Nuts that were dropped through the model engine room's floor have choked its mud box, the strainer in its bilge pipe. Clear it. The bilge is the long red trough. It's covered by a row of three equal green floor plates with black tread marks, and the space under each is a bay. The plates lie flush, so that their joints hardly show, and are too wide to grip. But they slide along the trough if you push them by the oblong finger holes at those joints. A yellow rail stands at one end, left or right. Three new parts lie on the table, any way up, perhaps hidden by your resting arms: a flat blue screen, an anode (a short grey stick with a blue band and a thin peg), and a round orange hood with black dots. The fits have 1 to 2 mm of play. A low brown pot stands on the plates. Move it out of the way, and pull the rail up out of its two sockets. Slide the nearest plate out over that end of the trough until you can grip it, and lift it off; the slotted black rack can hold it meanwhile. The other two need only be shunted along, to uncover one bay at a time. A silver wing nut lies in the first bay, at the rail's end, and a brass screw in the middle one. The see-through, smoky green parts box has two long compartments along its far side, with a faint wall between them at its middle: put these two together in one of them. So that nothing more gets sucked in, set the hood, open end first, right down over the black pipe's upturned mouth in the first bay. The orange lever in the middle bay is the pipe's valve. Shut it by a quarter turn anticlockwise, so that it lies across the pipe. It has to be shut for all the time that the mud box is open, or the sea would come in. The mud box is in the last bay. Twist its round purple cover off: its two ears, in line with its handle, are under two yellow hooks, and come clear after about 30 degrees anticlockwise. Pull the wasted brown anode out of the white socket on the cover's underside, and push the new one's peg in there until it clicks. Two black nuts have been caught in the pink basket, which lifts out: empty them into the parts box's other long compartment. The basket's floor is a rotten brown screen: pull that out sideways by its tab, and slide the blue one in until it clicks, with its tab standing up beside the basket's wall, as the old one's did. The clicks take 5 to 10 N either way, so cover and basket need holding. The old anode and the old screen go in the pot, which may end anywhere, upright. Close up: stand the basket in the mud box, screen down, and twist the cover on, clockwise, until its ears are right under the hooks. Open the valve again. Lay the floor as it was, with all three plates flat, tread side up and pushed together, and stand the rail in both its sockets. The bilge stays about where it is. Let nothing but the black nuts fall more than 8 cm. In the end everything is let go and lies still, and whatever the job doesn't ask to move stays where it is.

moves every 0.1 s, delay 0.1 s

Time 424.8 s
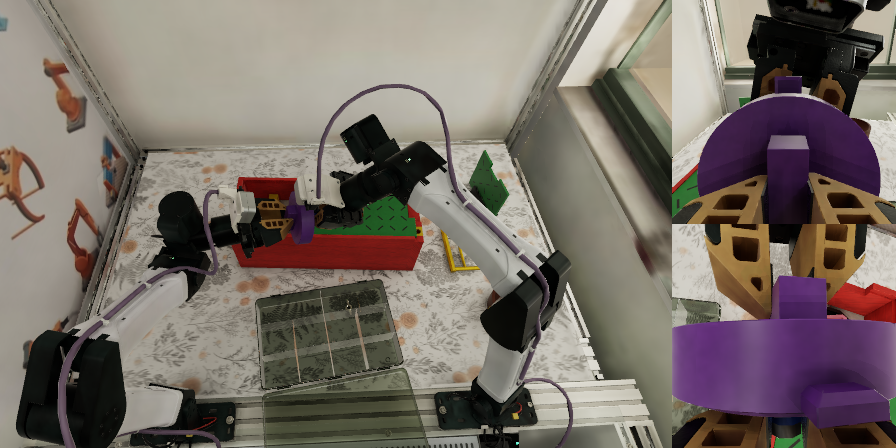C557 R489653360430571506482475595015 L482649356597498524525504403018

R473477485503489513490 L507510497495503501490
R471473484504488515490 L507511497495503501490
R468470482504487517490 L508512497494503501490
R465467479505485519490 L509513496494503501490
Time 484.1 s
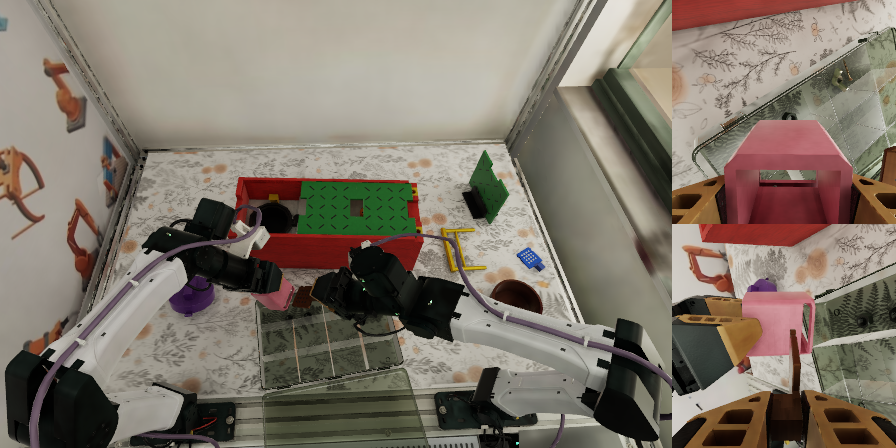C557 R491674328424559529556581484015 L468684338553584512583451475054

R499500501
R499499501
R502498500
R505496499
R516495499501501498490
R526494498502502495490
R538499498502504490490
R547507498502505484490
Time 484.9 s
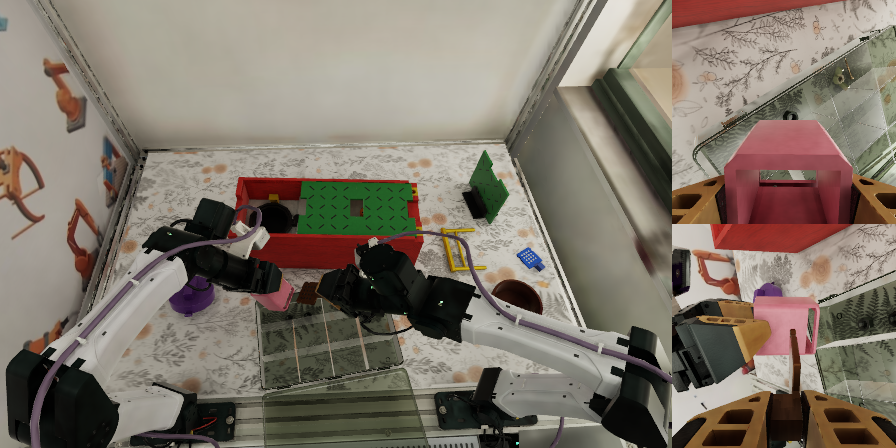C557 R495670329424557531555582486015 L468684338553584511583451475054

R545514499500505483490
R548519501500506480490
R550520501499506478490
R547518501499506480490
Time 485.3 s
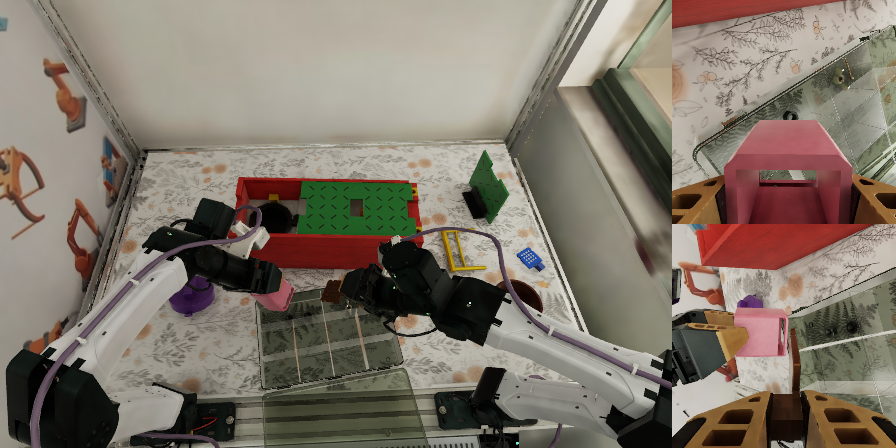C557 R507670329431563535563577486015 L468684338553584511583451475054

R550515501499505480490
R551512501499505481490
R554510501498505480490
R554509500497504481490
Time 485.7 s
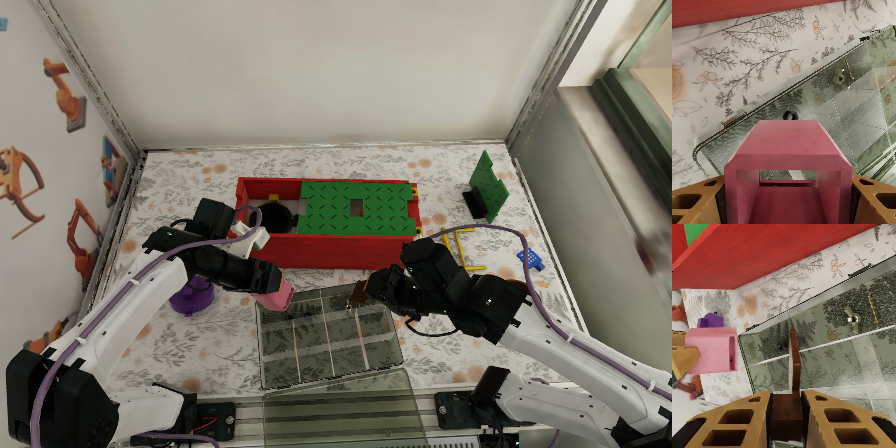C557 R522674331445574539574565482015 L468684338553584511583451475054

R554508499496503481490
R545505497496501484490
R544505494494499486490
R545505493493499487490
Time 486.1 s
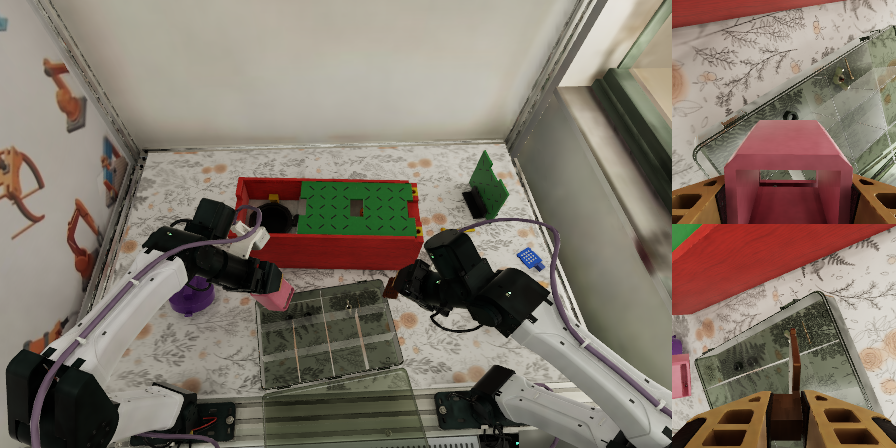C557 R537677334458581541581553477015 L468684338553584511583451475054

R538503492493499490490
R535503489492497491490
R535502489491496492490
R540503490490497493490
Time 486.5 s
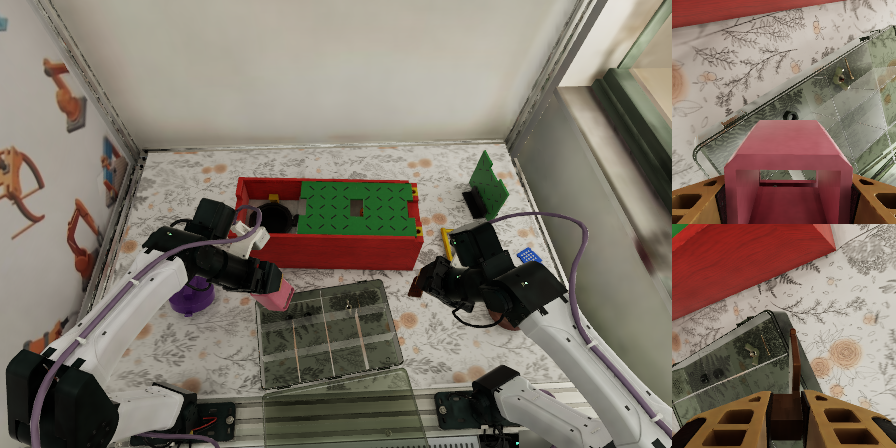C557 R550678336467586539585545472015 L468684338553584511583451475054

R541504490489496493490
R539506489488495495490
R537506488487494496490
R535505487488494498490
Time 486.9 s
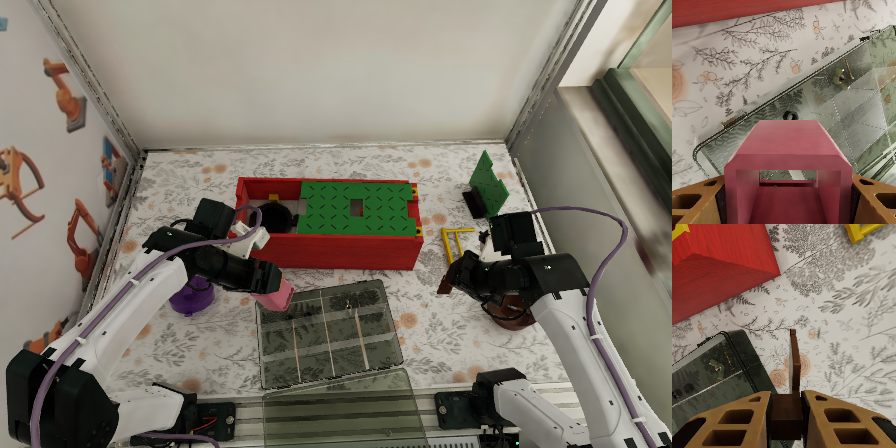C557 R564679338473589536586539467015 L468684338553584511583451475054

R532504487488493500490
R533504488489493502490
R533504489489493503490
R521502489490493504490
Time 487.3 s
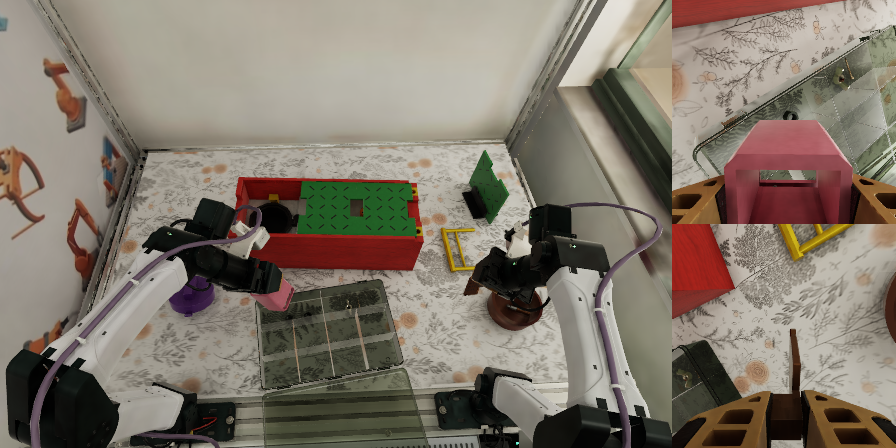C557 R580682339476593529586534463015 L468684338553584511583451475054

R519501489491493506490
R522500489491494507490
R519500489492496507490
R520503490492496508490
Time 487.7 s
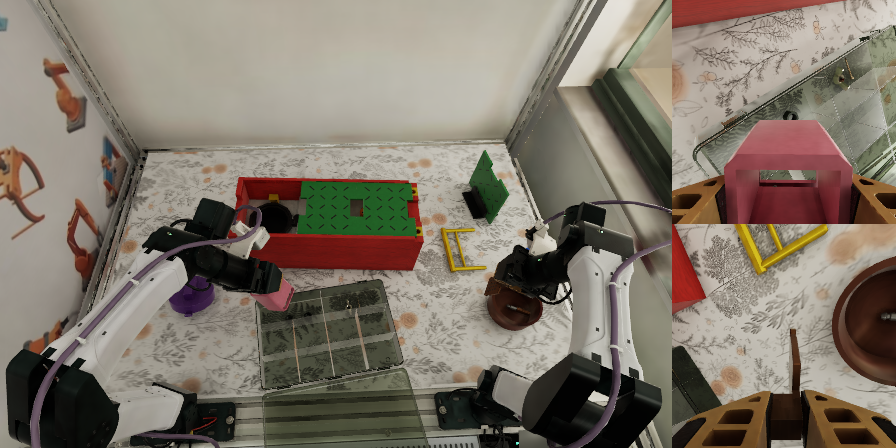C557 R590683339475593525587533463015 L468684338553584511583451475054

R521505490492496510490
R522505492493498511490
R521512492493498511490
R517516493494497511490
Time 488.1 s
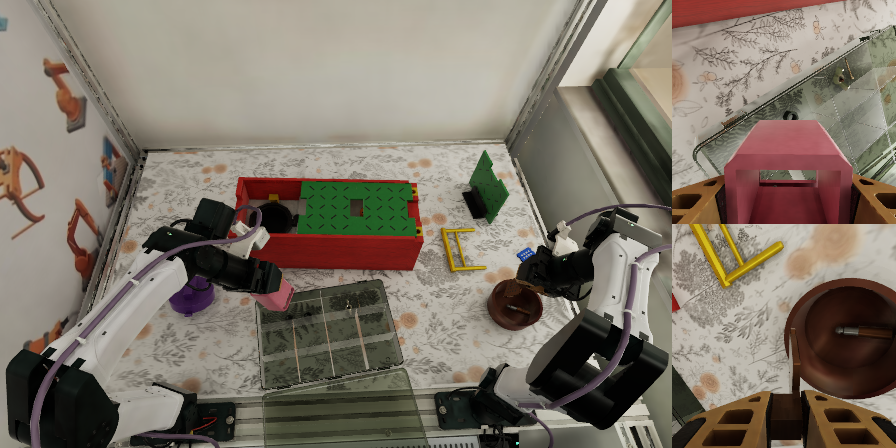C557 R601686340472593522585535461015 L468684338553584511583451475054

R508512494495497510490
R503515496497498509490
R499515498499498507490
R498520498498499507490
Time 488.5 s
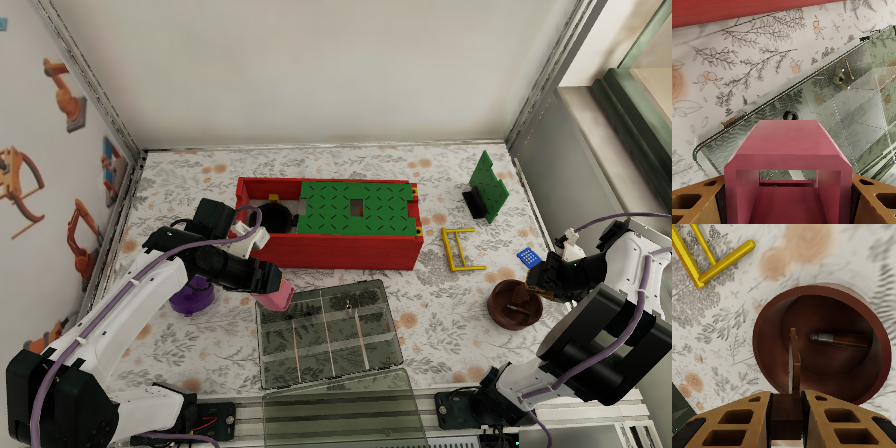C557 R608692339468593520585537462015 L468684338553584511584451475054

R495519496496500508490
R493518496496500508490
R492515496497500507490
R490515494496501507490
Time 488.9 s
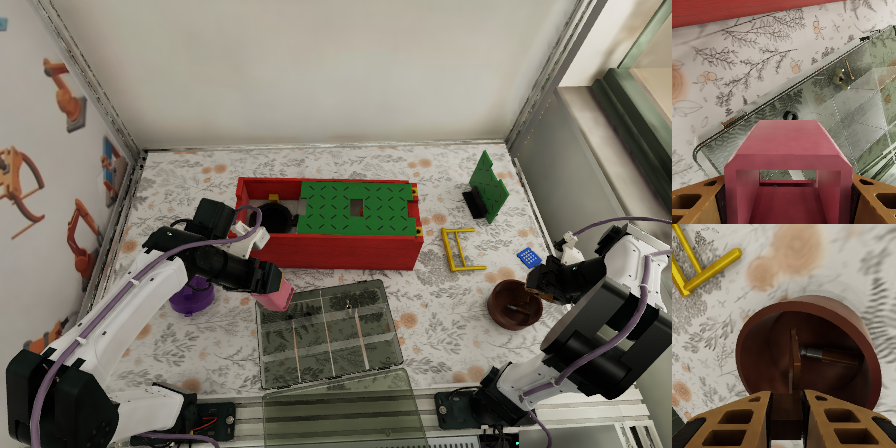C557 R609697340468592520585538463015 L468684338553584511584451475054

R490515494496501508490
R490513494496501508490
R490513495496501508490
R489513494495501508490
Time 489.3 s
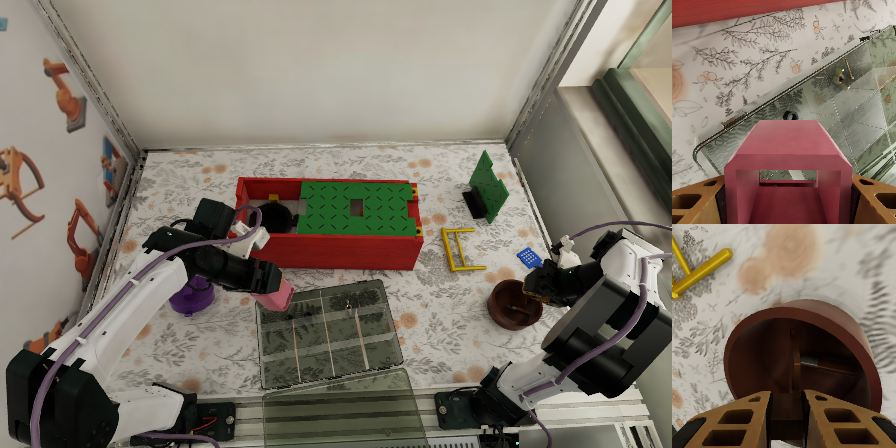C557 R609701340468592521585538464015 L468684338553584511584451475054

R489511494495501508490
R489508494495501508490
R489506494495501508490
R488505493495501508490
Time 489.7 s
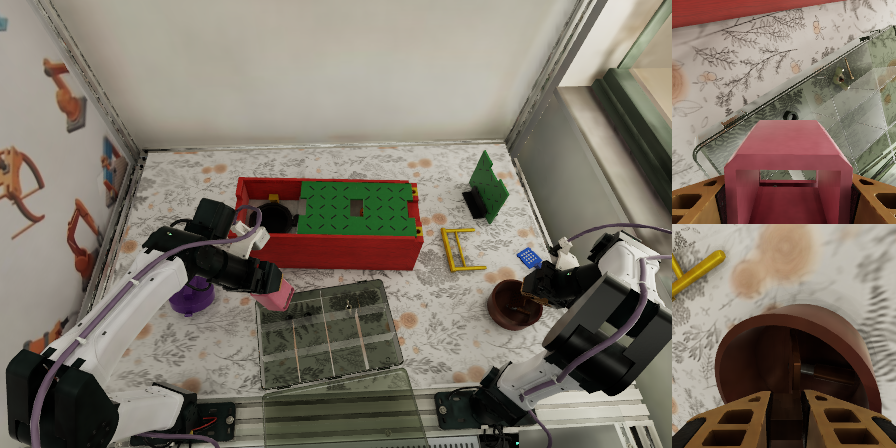C557 R609702340468592521585538464015 L468684338553584511584451475054

R487505492495501508490
R487504492495501509490
R487504492495501509490
R487503492495501508490
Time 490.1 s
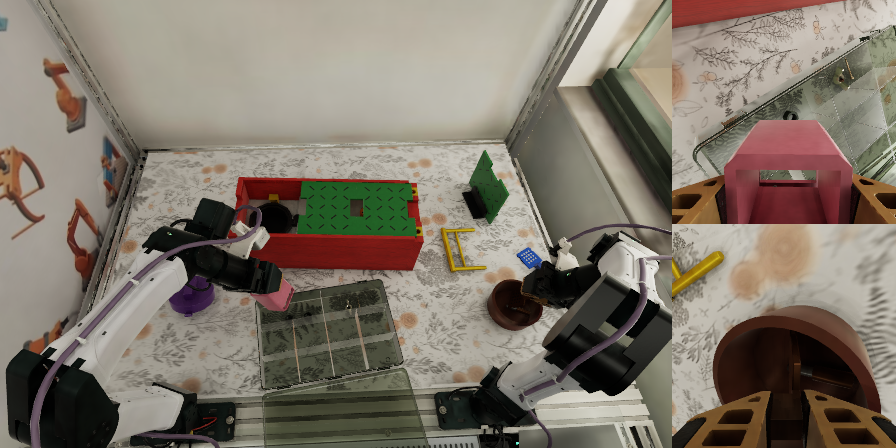C557 R609703340468592521585538464015 L468684338553584511584451475054

R488503492495501508490
R488503492495501508490
R488503492495501508490
R488503492495501508490
R487503492495501508490
R488503492495501508490
R489502492494501507490
R489502491494501507490
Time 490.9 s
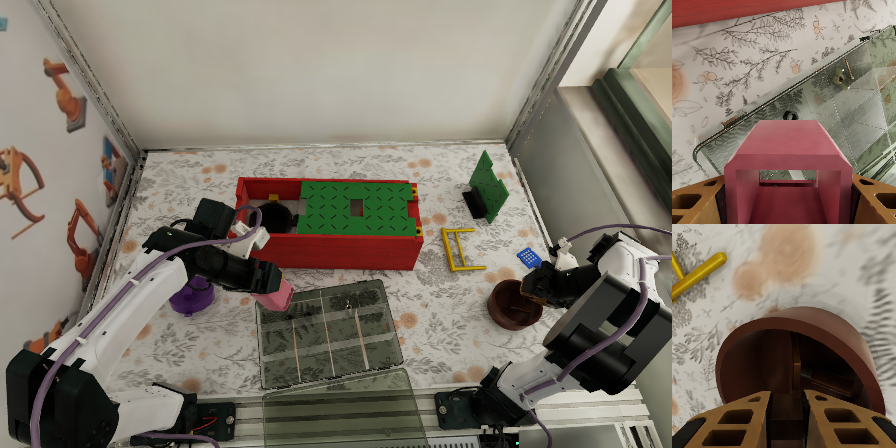C557 R609703341467592522585539464015 L468684338553584511584451475054

R490502491494500506490
R490502491494500506490
R490502491494500506490
R490502491494500506490
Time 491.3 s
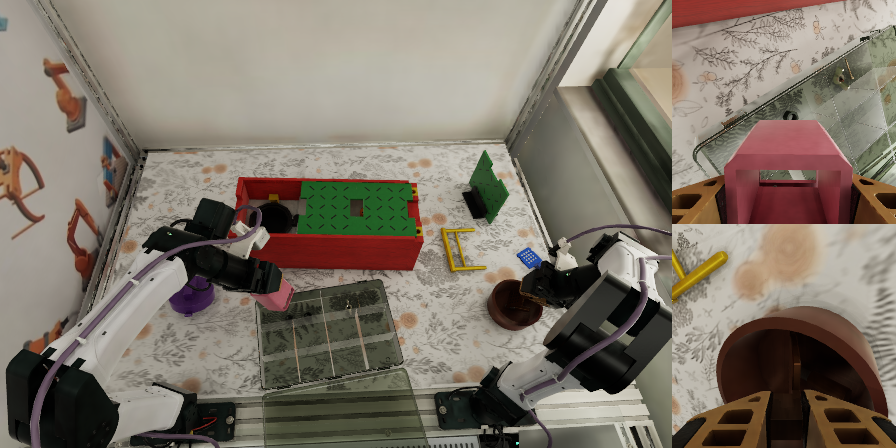C557 R609703341466592521584540464015 L468684338553584511584451475054

R490502491494500506490
R491502491494500505490
R492501492495500505490
R494501493496500504490
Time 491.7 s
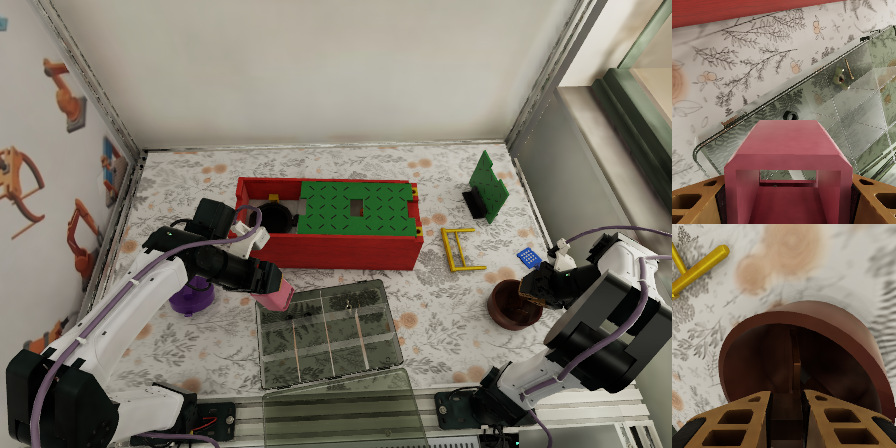C557 R608703340465591520584541463015 L468684338553584511584451475054

R494501494496500504490
R494501494496500503490
R494501494496500503490
R494501494496500503490
R494501494496500503490
R494501494496500503490
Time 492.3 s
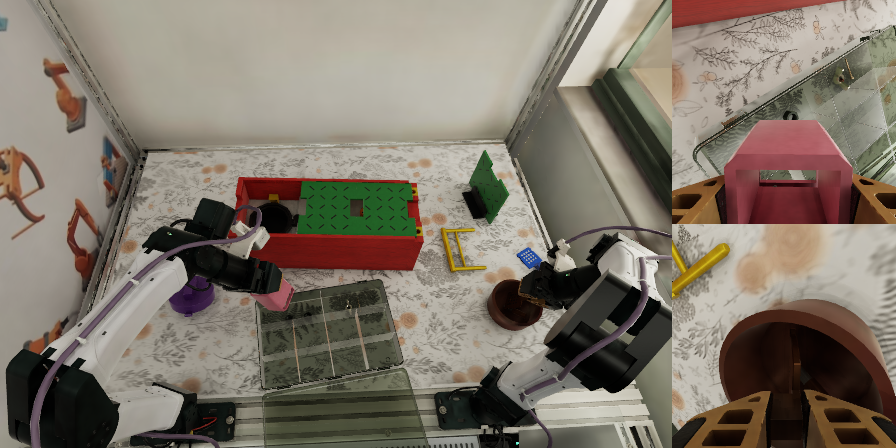C557 R608703340464591520583541463015 L468684338553584511584451475054

R495501495496500503490
R496501495497500502490
R498501496
R500501497
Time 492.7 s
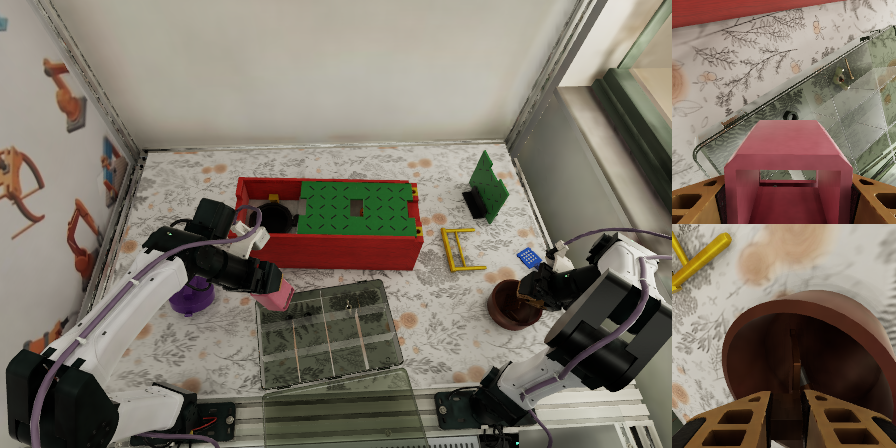C557 R606703339462591518582542462015 L468684338553584511584451475054

R500501498
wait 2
R500501498
R500501498
R501501498
R501501498
R501501498
hold
R500500498499500500514
R500500498499500500514
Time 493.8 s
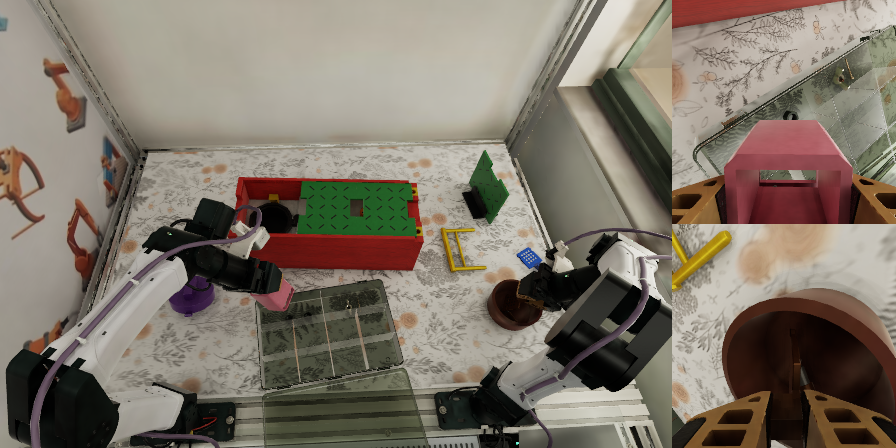C557 R606703339461591518582543462015 L468684338553584511584451475054

R500500499499500500512
hold
hold
R500498501
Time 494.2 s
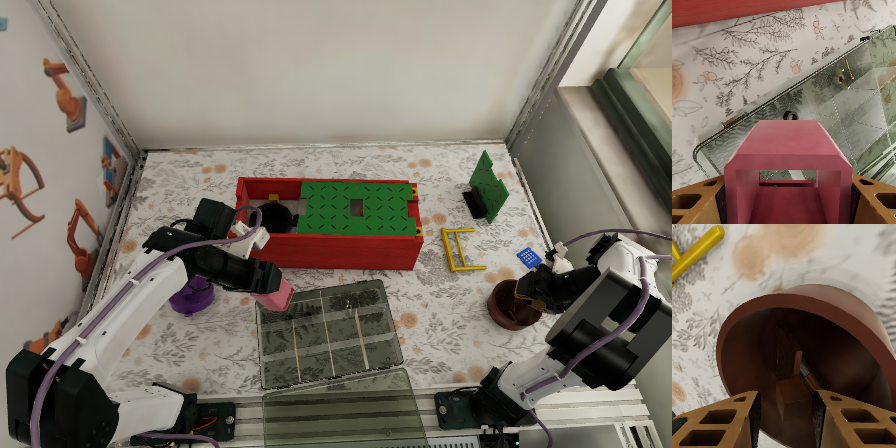C557 R606704338462591516582542461027 L468684338553584511584451475054

R500498501
R500498501
R499498501
R499498501
R499498502
R500498502
R500498501
R500498501
R500498502
R500498502
R500498502
R500494502 L501498501500502501490
R500490502 L502496502501504502490
R500479502 L503491504503509506490
R502469504 L505484507506513509490
R505461508504497497540 L506480508508517511490
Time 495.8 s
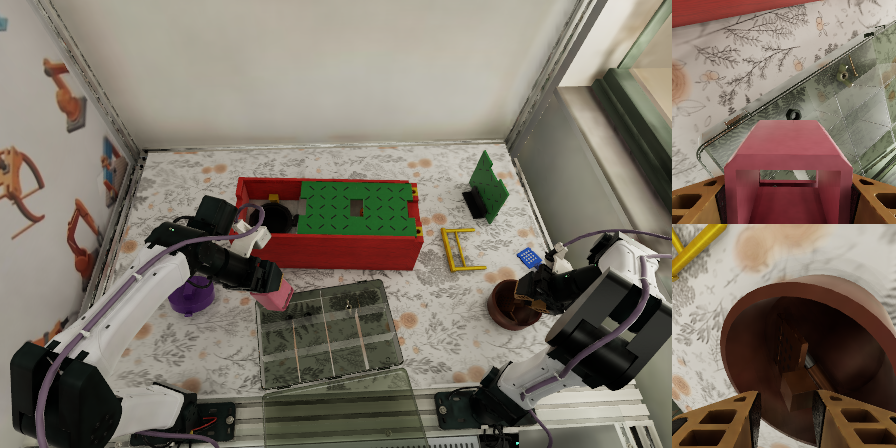C557 R606701338460591515582542461027 L468683339550586509584455471054

R506458510505494495540 L506481506508520513490
R508461513507489494520 L504484504507520515490
R510466516508485492500 L502485503506519515490
R511472520508481491500 L500489500504515513490
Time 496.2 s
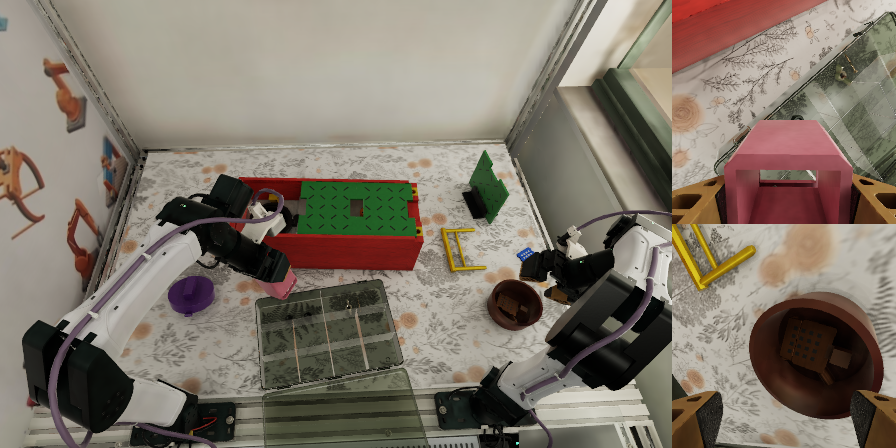C557 R609691341463591518585541466067 L471678343543590508582465454054

R513477523508478490500 L498492498503512510490
R515479524509476489500 L497496496501508507490
R516478525509475488500 L498498496501505505490
R517477526510475488500 L499498497501503503490
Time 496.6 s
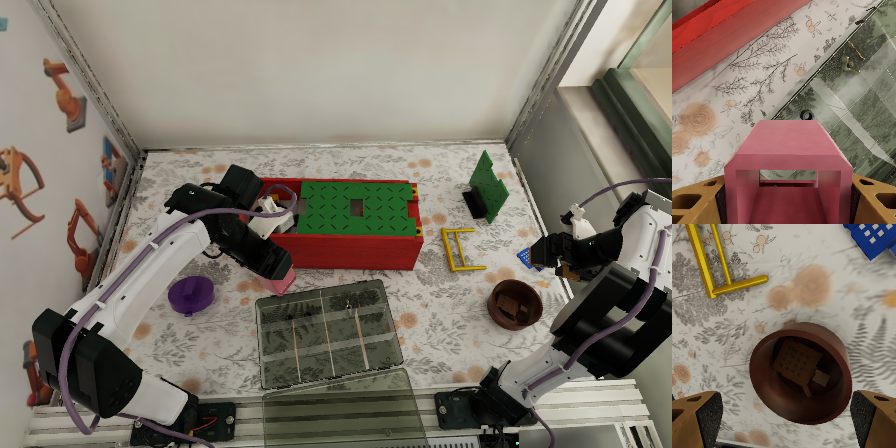C557 R614683350469593519594534490067 L471676343536593506579473445054

R517477526510474488500 L500497498501503502490
R517478525510475487500 L501497499501502502490
R516478525510475486500 L501497499
R515480525511476486500 L501497499
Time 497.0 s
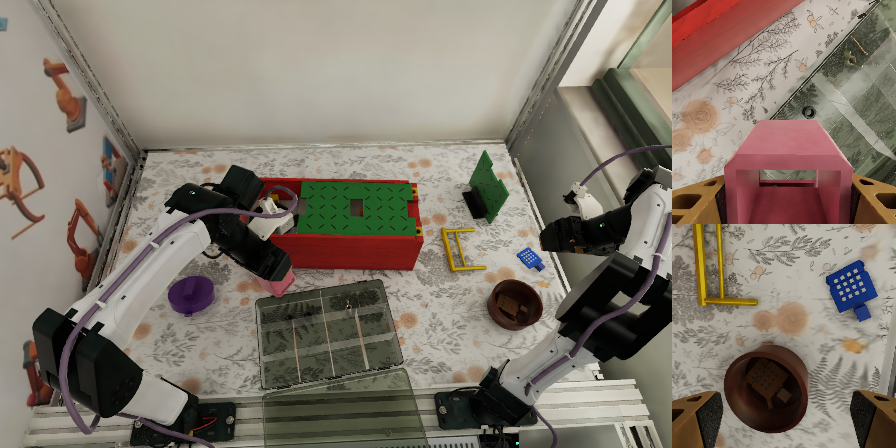C557 R620677358475594521596523514067 L471676343535594506579474444054

R515482524512477485500 L502497499
R514496522511479486500 L502497499
R514509522510480487500 L502496499
R514524524509483488500 L502497499
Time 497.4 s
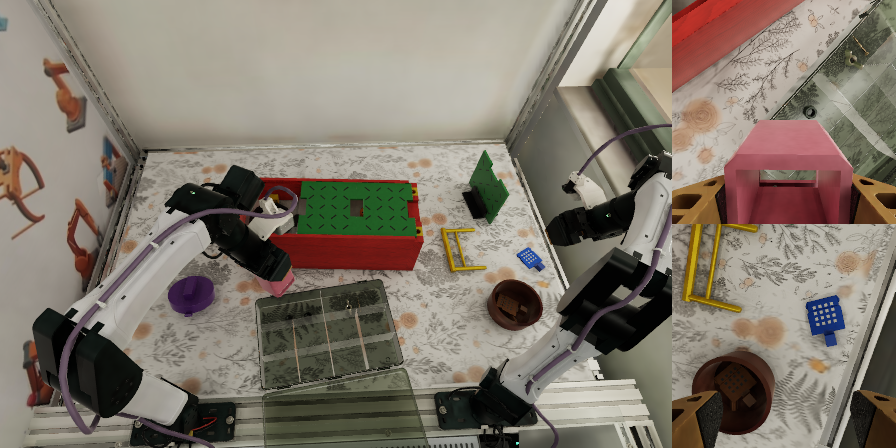C557 R622674362479595524594513532067 L471676343535594506579474444054

R514537524507486490500 L502497499
R514537523506489492500 L502497499
R515537524506490492500 L502496499
R516537524507491491500 L502496499
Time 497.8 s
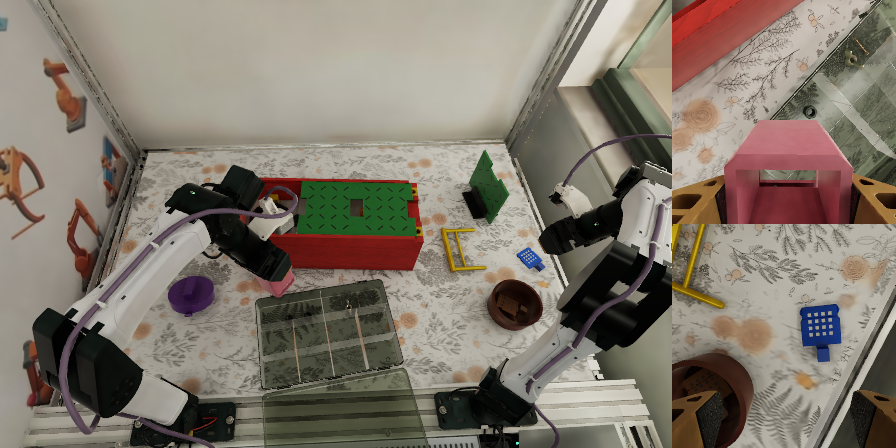C557 R623685364479595522590510543067 L471676343535594506579475444054

R514537522507492492500 L501497500
R513530521507493492500 L501498500
R513524521507494493500 L501498500
R512519520507494493500 L501498500
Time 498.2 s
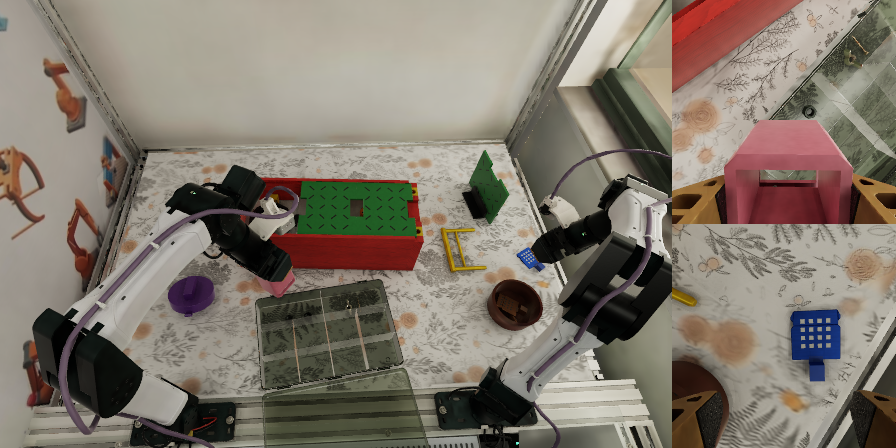C557 R625697366480596521587508549067 L471675343534594506578475443054

R510518518506495494500 L501498500
R508516516506495494500 L501498500
R507514515505496495500 L501498500
R507511515505496495500
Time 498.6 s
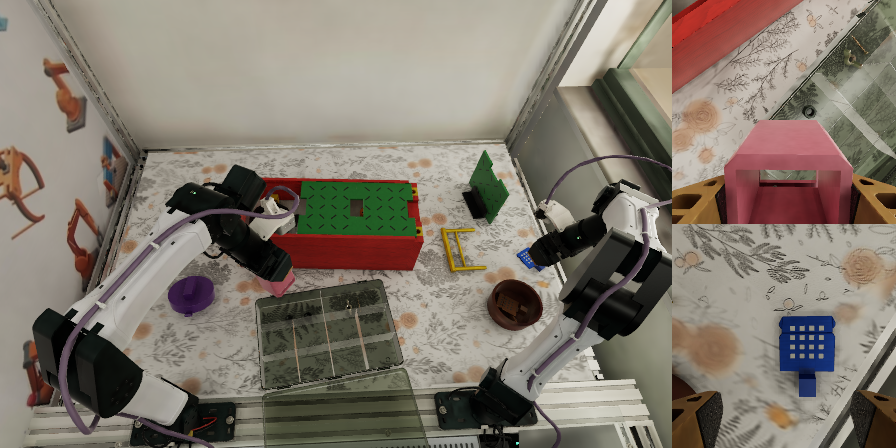C557 R625702368480596521586507551067 L471675343534594506578475443054

R507509515505497495500
R506510513505497495500
R506510513505497496500
R506510513505497496500
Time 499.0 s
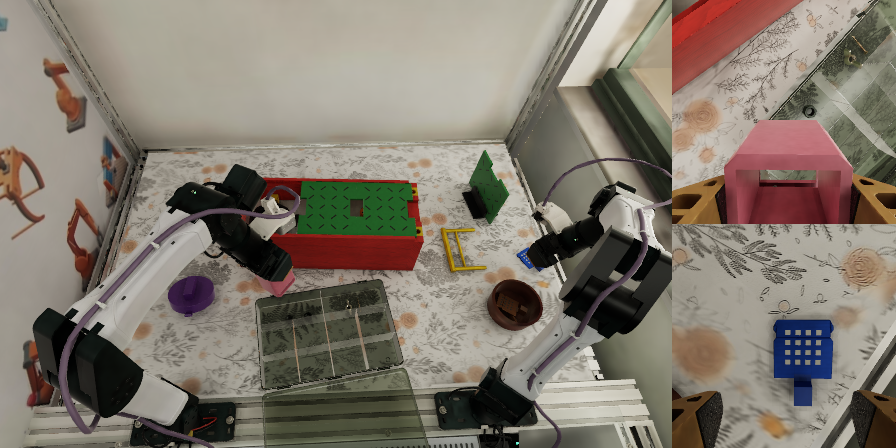C557 R626705368481596521585506552067 L471675343534594506578476443054

R506507513505497496500
R505505512505498496500
R505503511505498496500
R505502511504498496500
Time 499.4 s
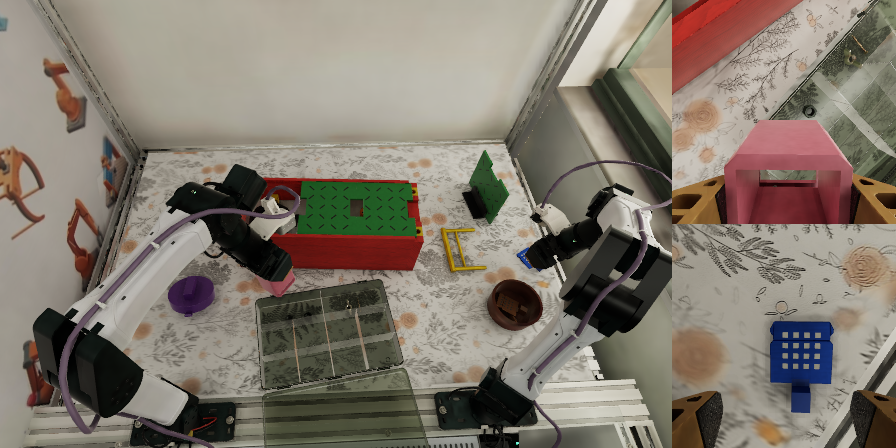C557 R626706369481596521585505552067 L471675343534594506578476443054

R505501511504498496500
R505501511504498496500
R505501512504498497500
R504501512505498497500
R504500512505498497500
R504500512505498497500
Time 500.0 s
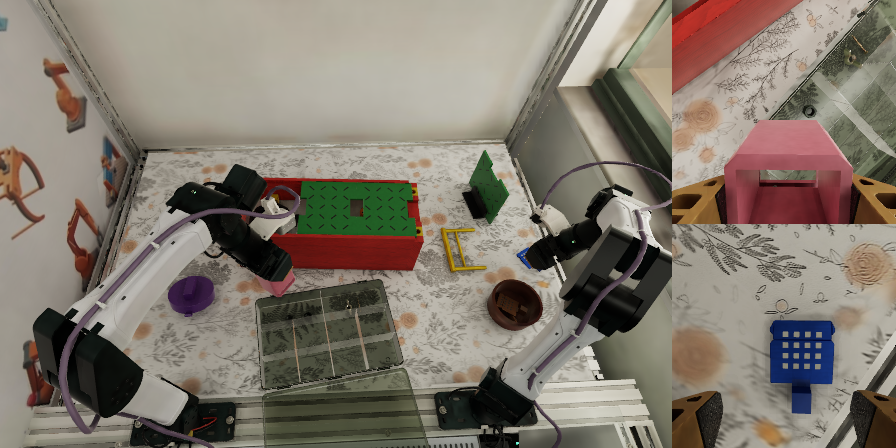C557 R626707369481596521585505552067 L471675343534594506578476443054

R504500512505498497500
R504500512505498497500
R504500512505498497500
R504499512505498497500
R504500510504498497500
R503500508503499498500
R502500506503499498500
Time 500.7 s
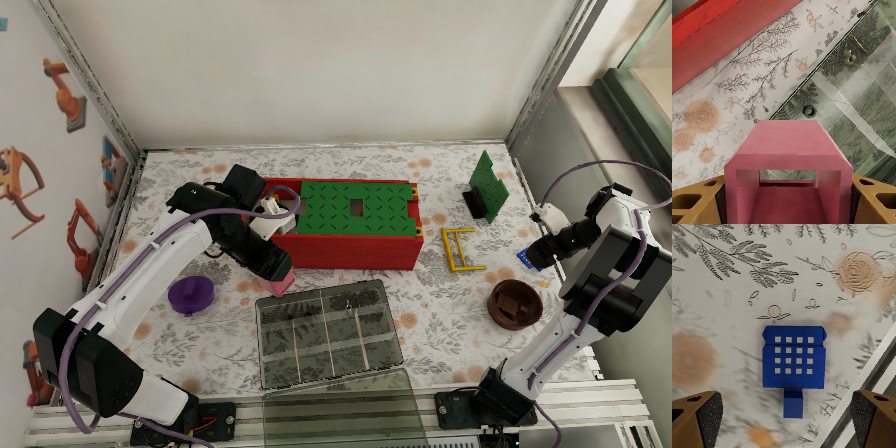C557 R627707370482596523585503553067 L471675343534594506578476443054

R502500506
R501500505
R501500504
R500500504
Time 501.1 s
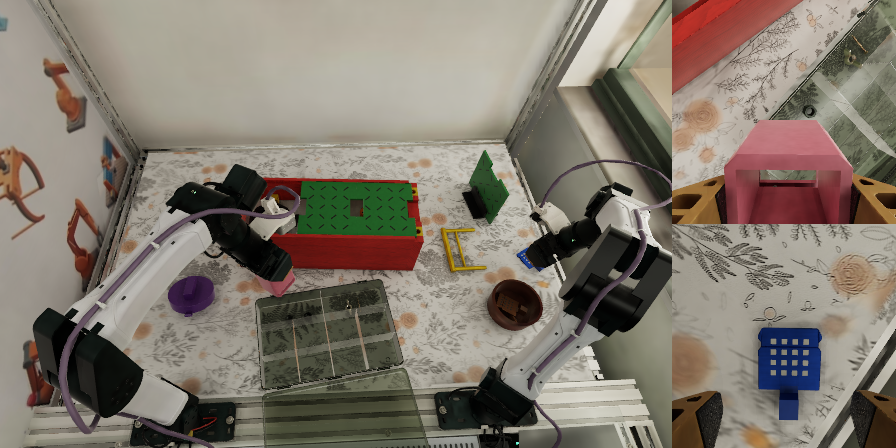C557 R627707371483596524585502553067 L471675343534594506578476443054

R500500503
R500500503
R500500503
R501500504
R501500504
R501499503
R500499503
R500499502
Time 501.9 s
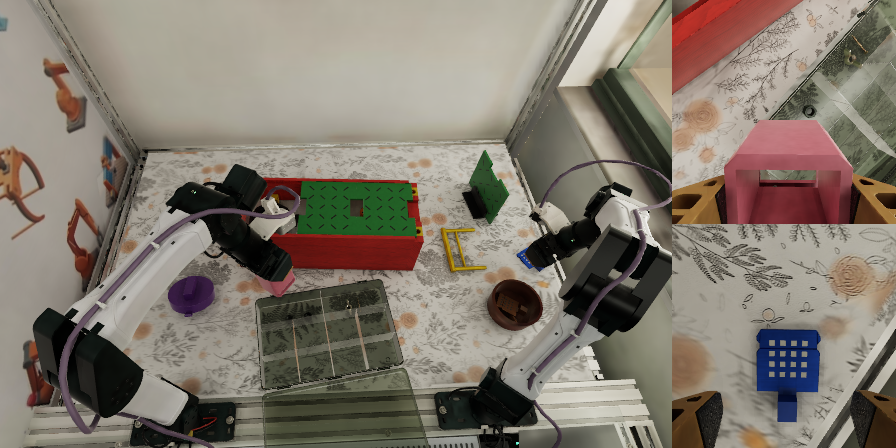C557 R627707371483596524584501554067 L471675343534594506578476443054

R500499502
R500499502
R500502502
R500504502
R501508502501501500500
R501512502
R501516502
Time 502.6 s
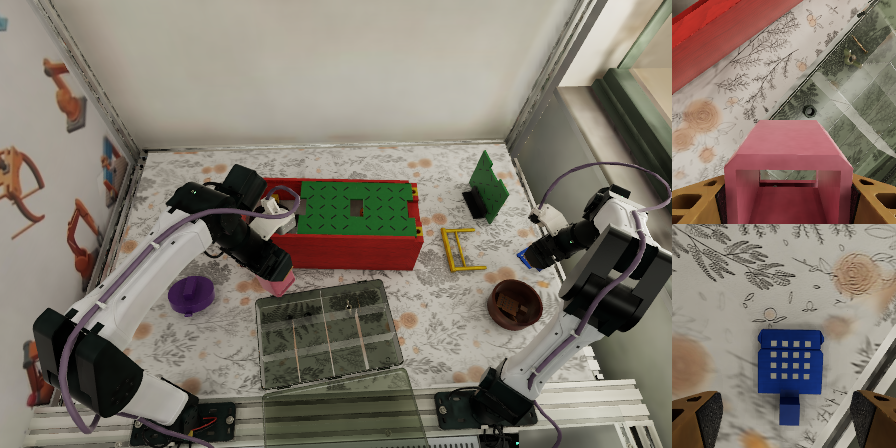C557 R627709370483596524584501554067 L471675343534594506578476443054

R501518503
R502517503501502500500
R503514504
R503511504
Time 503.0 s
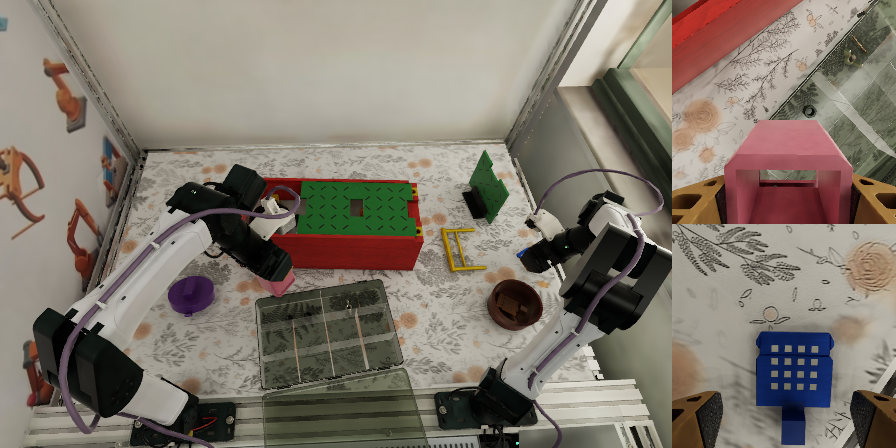C557 R627714370483596524584501554067 L471675343534594506578476443054

R502510504
R502511503
R501509502
R501508502
